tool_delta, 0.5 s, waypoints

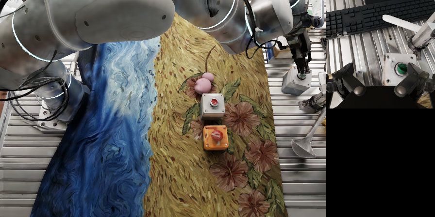R 504 741 463, 61 78 -16, -25 0 -97, 94. Camera 842, -2 93 37, 100 2 0

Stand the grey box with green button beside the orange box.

R493540497496500504499
